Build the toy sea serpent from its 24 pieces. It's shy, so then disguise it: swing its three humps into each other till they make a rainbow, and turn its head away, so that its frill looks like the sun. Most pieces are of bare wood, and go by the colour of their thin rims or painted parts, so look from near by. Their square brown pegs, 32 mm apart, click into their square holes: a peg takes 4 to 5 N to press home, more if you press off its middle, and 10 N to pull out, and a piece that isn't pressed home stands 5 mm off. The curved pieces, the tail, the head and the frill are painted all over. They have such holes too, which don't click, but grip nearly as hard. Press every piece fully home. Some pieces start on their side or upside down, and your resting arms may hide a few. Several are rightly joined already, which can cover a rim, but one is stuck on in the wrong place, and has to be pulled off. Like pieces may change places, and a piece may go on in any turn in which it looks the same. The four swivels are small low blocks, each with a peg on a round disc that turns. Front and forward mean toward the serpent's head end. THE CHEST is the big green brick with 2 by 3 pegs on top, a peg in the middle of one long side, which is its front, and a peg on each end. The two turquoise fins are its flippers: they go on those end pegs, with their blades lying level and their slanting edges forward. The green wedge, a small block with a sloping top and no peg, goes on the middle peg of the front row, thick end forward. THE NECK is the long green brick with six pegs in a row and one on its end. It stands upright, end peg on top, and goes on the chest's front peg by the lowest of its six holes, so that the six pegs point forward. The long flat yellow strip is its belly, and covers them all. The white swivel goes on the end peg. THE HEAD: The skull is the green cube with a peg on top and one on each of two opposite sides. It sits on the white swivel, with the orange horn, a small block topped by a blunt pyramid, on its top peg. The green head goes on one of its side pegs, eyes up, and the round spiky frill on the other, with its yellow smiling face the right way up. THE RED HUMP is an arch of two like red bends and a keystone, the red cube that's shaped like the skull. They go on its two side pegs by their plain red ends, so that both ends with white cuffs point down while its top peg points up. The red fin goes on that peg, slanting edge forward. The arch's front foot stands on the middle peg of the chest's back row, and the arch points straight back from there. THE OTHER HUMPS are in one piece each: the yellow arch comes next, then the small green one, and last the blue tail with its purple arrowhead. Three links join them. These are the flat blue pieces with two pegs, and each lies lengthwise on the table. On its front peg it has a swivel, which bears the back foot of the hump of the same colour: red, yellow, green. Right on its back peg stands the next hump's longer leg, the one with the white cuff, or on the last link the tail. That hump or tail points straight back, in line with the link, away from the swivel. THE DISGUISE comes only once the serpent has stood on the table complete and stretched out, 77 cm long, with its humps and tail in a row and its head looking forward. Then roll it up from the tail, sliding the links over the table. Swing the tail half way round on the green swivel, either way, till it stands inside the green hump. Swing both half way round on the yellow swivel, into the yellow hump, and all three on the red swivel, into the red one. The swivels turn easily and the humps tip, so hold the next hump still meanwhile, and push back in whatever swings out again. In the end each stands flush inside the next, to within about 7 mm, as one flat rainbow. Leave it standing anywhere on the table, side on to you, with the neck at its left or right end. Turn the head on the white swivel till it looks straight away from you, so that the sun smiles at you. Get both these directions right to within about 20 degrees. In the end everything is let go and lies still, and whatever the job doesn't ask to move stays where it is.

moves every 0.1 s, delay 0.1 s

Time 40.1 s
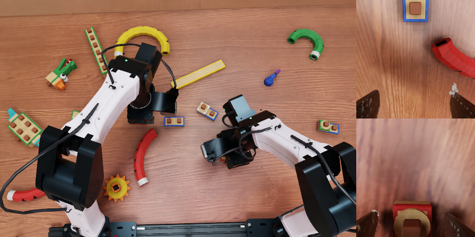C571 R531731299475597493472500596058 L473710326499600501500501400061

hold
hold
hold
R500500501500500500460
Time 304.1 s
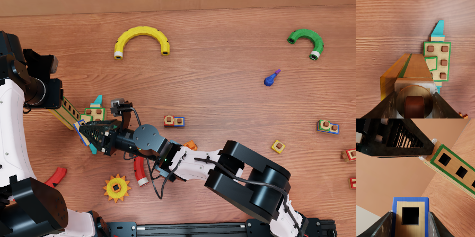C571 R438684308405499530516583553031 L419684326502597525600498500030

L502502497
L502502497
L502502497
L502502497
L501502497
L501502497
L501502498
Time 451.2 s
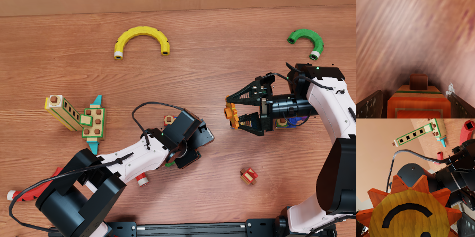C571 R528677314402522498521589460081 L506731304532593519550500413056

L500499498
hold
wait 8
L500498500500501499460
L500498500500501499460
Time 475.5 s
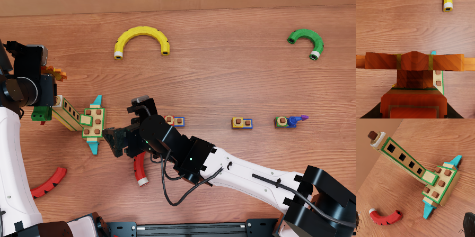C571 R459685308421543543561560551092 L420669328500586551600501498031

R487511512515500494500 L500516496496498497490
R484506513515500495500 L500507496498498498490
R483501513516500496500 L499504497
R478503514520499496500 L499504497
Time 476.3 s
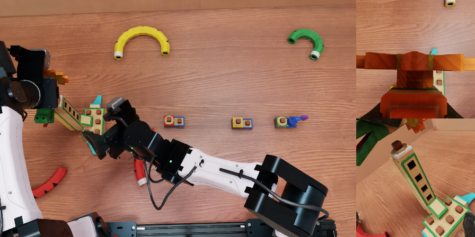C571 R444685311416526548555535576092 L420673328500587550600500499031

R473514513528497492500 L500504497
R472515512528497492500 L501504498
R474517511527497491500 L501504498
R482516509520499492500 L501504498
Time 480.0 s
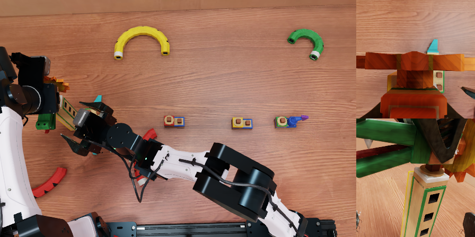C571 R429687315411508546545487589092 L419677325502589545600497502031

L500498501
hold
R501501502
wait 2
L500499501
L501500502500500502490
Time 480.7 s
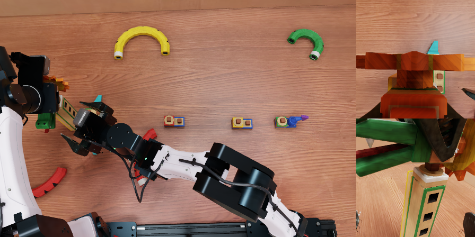C571 R429687315412508546545487588092 L419677325501589546600498502031

L501500502
hold
hold
hold
hold
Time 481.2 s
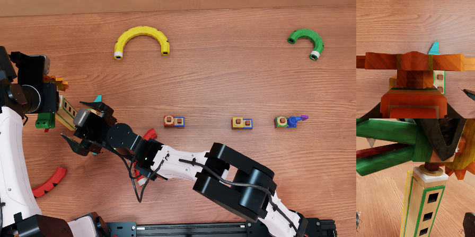C571 R429687315412508546545487588092 L419677326501589546600498502031

L501501501500500500490
L501502501
L501503500
L501504499
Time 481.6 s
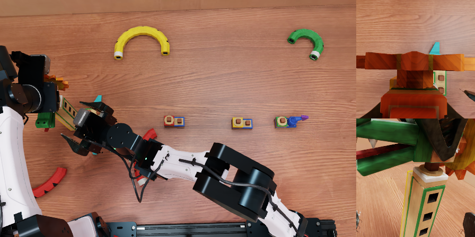C571 R429687315412508546545487588092 L419677326500589546600499502031

L502504498499500498490
L502505497
L502506496
L502506496
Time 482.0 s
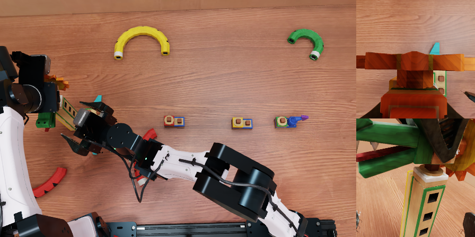C571 R429687315412508546545487588092 L419677326500588547600499502031

L502506495497500498490
L502506495497500498490
L502505496497500498490
L502505496497500498490
L502505496497500498490
L502505496497500498490
L502505496497500498490
L502505496497500498490
L502504497
L502504498
L502504498
L502504498
L502504498
L502504498
L501504499
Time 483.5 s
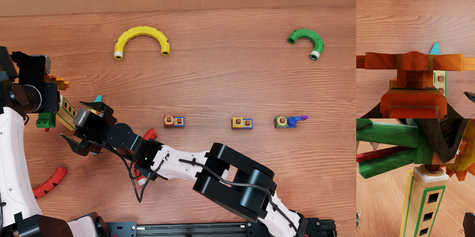C571 R429687315412508546545487588092 L419677326500588547600499501031

L501504499
L501504499
L501504499
L501504499
L502493497502500501490
L503482494505499502490
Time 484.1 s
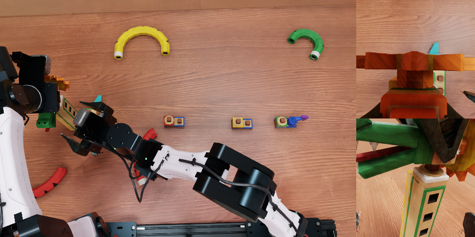C571 R429687315412508546545487588092 L419677326501589546600498501031

L502483494505499502490
L500482498507499502490
L500483500507500503490
L500484501507500503490
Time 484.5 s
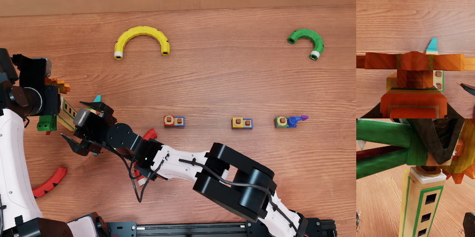C571 R429687315412508546545487588092 L420677324501590545600497502031

L500487502506500502490
L499490502504500502490
L499493503503500501490
L498496503
L498498504502500501490
L499498504
L499497504
L499495504503500501490
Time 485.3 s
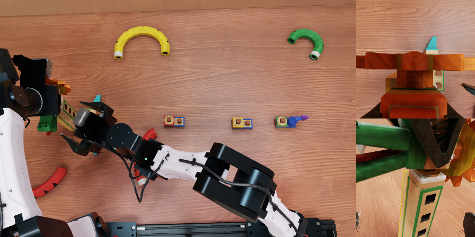C571 R429687315412508546545487588092 L420678324502590544600497502031

L499495504503500501490
L499495504503500501490
L499495504503500501490
L499495504503500501490
L499495504
L499495503
L499495503
L499495503
L499495503
L499495503
L499495503
L499495502
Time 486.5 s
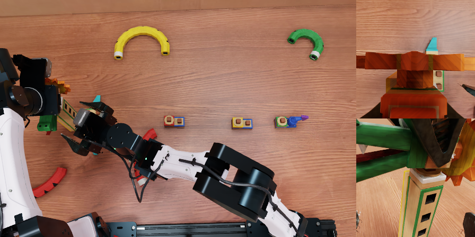C571 R429687315412508546545487588092 L420678324501590544600497503031

L500496502
L500496501
L500496501
L500496501
L500496501
L500496501
L500496501
L500496501
L500497501
L500497501
L500497500
L500497500
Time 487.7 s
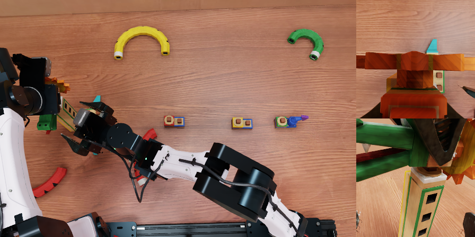C571 R429687315412508546545487588092 L419678325501589545600498503031

L500497500
L500502499502498501490
L500507499502496501490
L501514495499497500490
L502515492497498500490
L502520490494498499490
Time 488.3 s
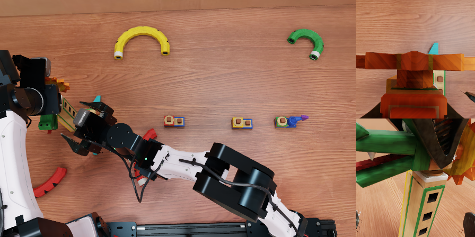C571 R429687315412508546545487588092 L419679325500588547600498505031

L502524489492499499490
L502522490492499499490
L503521490493499499490
L503520490493499499490
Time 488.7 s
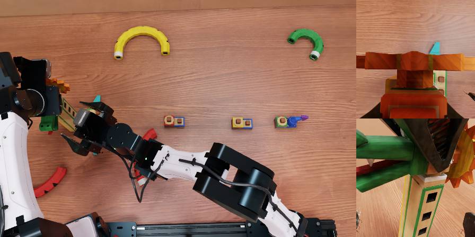C571 R429687315412508546545487588092 L419680325499588547600498506031

L503520490492499499490
L503520490492499498490
L503511494496500499490
L502501497500500500490
L503501497
L503502497
L503502497
L503502497
L502502497
L502502497
L502502497
L502502497
L502502497
L502502497
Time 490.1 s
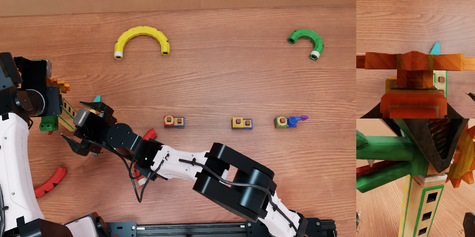C571 R429687315412508546545487588092 L419680325498588548600499505031

L502502498
L501502498
L501502498
L501502499
L501502499
L501502499
L501502499
L501502499
L501502499
L501502499
L501502499
L501502499499500500532
L501502499499500500532
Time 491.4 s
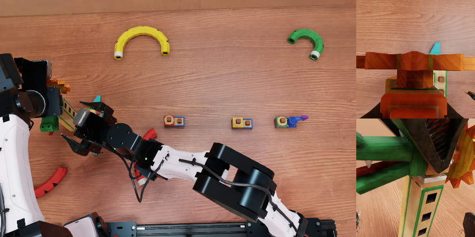C571 R429687315412508546545487588092 L419680325498588548600499506033

L500501499499500500525
L498498501
L497497501
L497497501
R509505496 L496482498503499501500
R519509491499500498500 L496467495506499502500
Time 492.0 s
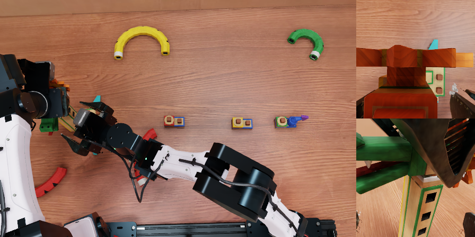C571 R429688314412508546545487588092 L421682323500589545600498505061

R526512488499500497500 L495451495509500504500
R521497491 L493448501512500505500
R525478489502500504500 L495448497510499506500
R532471487503500505500 L497452491505499506500
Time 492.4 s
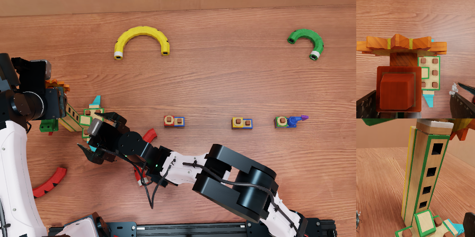C571 R437699311413516546544487589092 L422672320499587549600498505061

R537473485503500505500 L497450488504499507500
R538477486502500504500 L500456489505497511460
R540482486502500503500 L506466488503497515460
R539482487502500503500 L508474487501495516460
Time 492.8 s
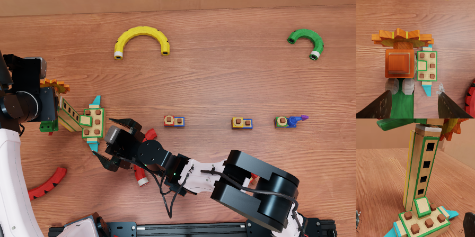C571 R450697305413515546545487589092 L426662315495588548600503503022

R535482488502500504500 L501491489500494515478
R531482489502500504500 L496506492500492514495
R529484490502499504500 L495521491497492512500
R529484490502499503500 L496528492495493511500
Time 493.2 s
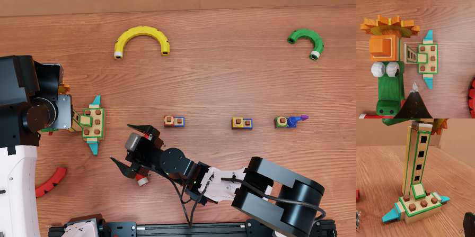C571 R462696301413515547546487588092 L431665311486588545599514503000

R530484489502499503500 L491524498498493509500
R529484488502499504500 L488515503501494508500
R526485489502499504500 L487508505502495506500
R521487491502499503500 L489505505502497505500
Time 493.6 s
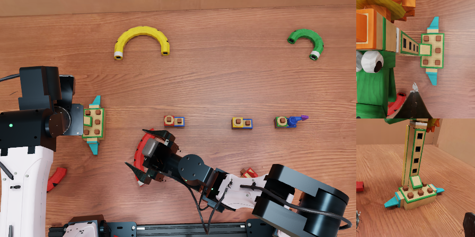C571 R470695298413515547546487588092 L431674311480589540598519506000

R517487493502499503500 L490503505502497504500
R513487495502499504500 L491501504502498504500
R506484498503499504500 L491499505502498504500
R501482500503498505500 L491497505502498504500
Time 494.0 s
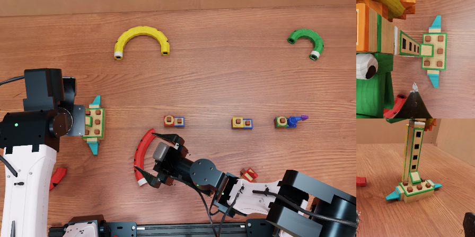C571 R476695295413515548546487588092 L430677311479589540598520506000

R499479501503498505500 L491497505501498504500
R497478501504499505500 L492498505500498504500
R496476501504499506500 L492499505500498503500
R496476502504499506500 L492499505500498503500
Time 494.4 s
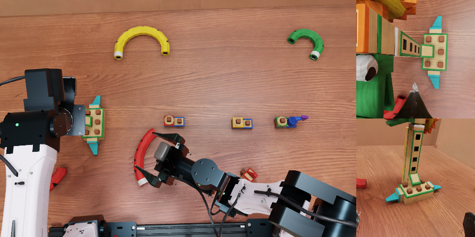C571 R476694296413514547546487588092 L430677311479589540598520506000

R495477501504499506500 L492499505500498503500
R495477501504499506500 L492498505500498503500
R496477501504499506500 L492498505500498503500
R495478501504499505500 L492498505501498503500
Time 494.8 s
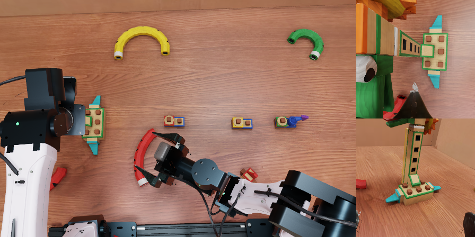C571 R476693296413513547546487588092 L430677312479589540598520506000

R495478501503499505500 L492497505501498503500
R495478501503498505500 L492497505501498503500
R495478501504498505500 L492497505501498503500
R495477501504499505500 L492497505501498503500
R496478502504499505500 L492497505501498503500
R496477502504499505500 L492497505501498503500
R495478501504499505500 L494497504500498503500
R496478502504499505500 L495497503
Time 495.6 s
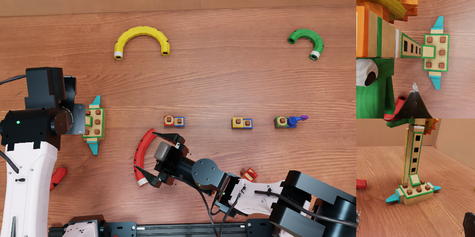C571 R476693296413513547546487588092 L429678312477589539597522507000

R496478502504499505500 L497496502
R495478501503499505500 L498494502
R496478502504499505500 L498494502
R496478502504499505500 L498494502
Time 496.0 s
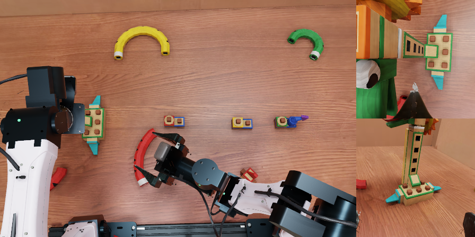C571 R476693296413513547546487588092 L429678312476589538597523507000

R495478501504499505500 L499495502
R496478502504499505500 L499495502
R496478502504499505500 L499495502
R495478502504499505500 L498495502
R495478502504499505500 L498495502
R500500500500500500500 L500500500500500500500
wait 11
L496501502
L491501504502500500500
L489501504
L490502500
L491502496500499498500
L489501495501497497500
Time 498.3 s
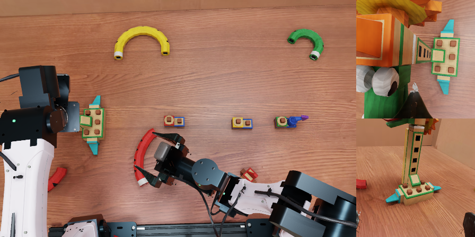C571 R476693296413513547546487588092 L425678313474588540597524511000

L488500495502495496500
L487499495503495496500
L486498498503494496500
L486497501503494496500
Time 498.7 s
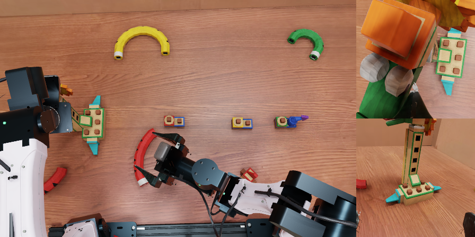C571 R476693296413513547546487588092 L420678312474589539596520518000

L485494506505494496500
L484490510506494496500
L484487514507493496500
L484483517508493496500
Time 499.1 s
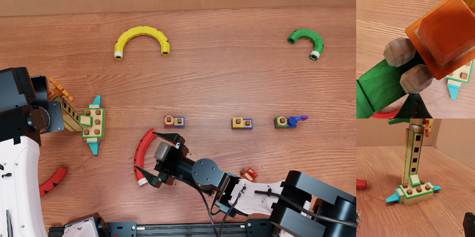C571 R476693296413513547546487588092 L415679313474589538595518524000

L485485517508493496500
L487489516507492495500
L492491512505495496500
L494492512505495496500
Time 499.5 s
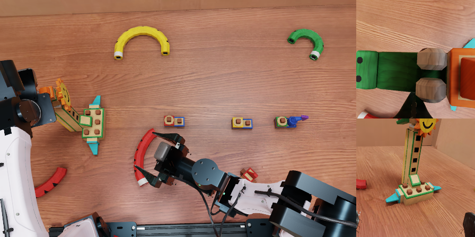C571 R476693296413513547546487588092 L410678317474588539594513533000

L494492512505495496500
L494493513505494496500
L496495509504496497500
L498496505503498498500
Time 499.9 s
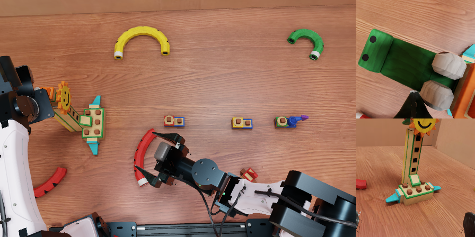C571 R476693296413513547546487588092 L409678319474589539592510537000

L500498502502499498500
L500499501
hold
hold
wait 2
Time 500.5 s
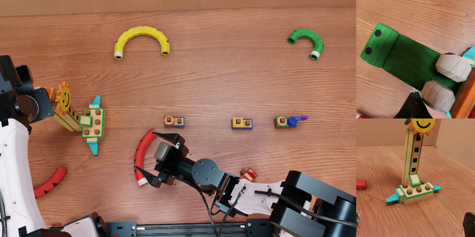C571 R476693296413513547546487588092 L409678319474588539592510538000

hold
hold
hold
hold
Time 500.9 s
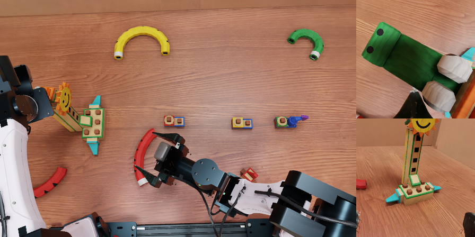C571 R476693296413513547546487588092 L409678319475588540592508538000

hold
L503483488501500501500
L506466477503501502500
L505464471501508502500
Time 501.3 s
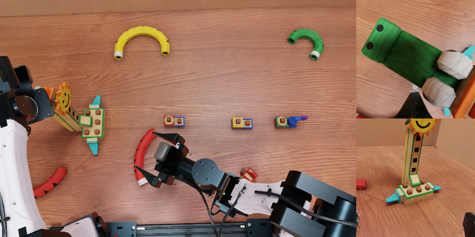C571 R476693296413513547546487588092 L410678317476589538592508538000

L500466475500515504500
L498486478494521503500
L499502480490525503500
L500513480489527502540
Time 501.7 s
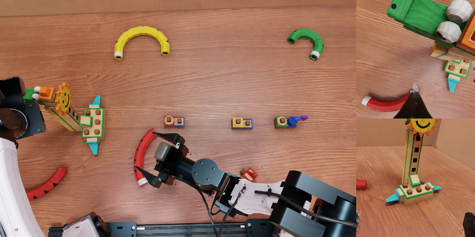C571 R476693296413513547546487588092 L409673306481591536596509527000

L501522478488528500540
L502528476486529500537
L503527477487530500515
L501526479488530500507
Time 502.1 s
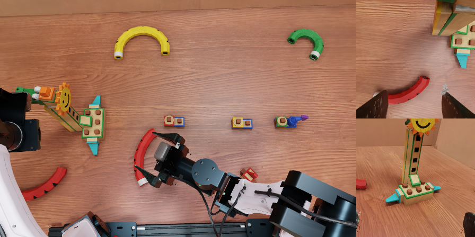C571 R476693296413513547546487588092 L408680299489595528599511503054

L501527478488529499500
L500528478487529499500
L500530478487529498500
L500532477487529498500
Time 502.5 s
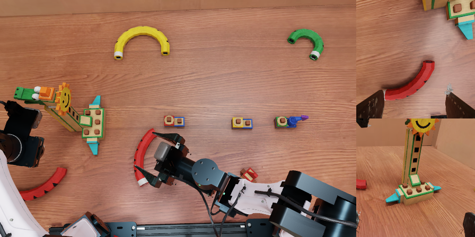C571 R476693296413513547546487588092 L407687293494598520598510481054

L500533476487529498500
L499535477488529498500
L497536477488529499500
L497539477489527500500
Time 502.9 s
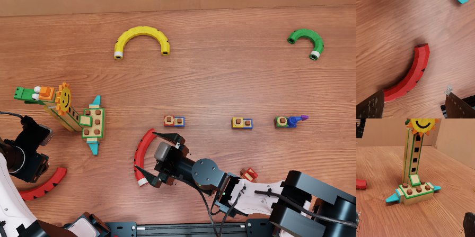C571 R476693296413513547546487588092 L407699285502600508589502454054

L497539478490525500500
L498533481491521500500
L500529486492516499500
L500525491494511500500
